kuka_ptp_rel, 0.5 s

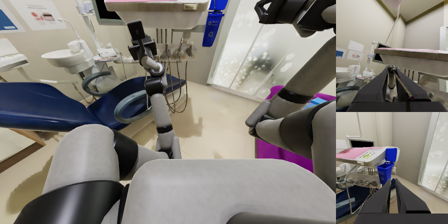R joints -32 16 38 -143 53 82 0, 533 -249 1040, 97 25 8, 25 -97 0, 11. L joints 8 -28 -17 -139 -32 13 2, 562 176 967, 77 28 58, 22 -96 17, 17. Torso joints 280. Base. Camera 65 59 1017, 70 -1 -72, -1 -100 0

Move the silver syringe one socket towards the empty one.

R: GRIP(12.1)
L: PTP_REL {A1 -4.48, A2 -2.39, A3 6.92, A4 8.29, A5 1.74, A6 -4.70, A7 -0.16}
L: GRIP(0.0)
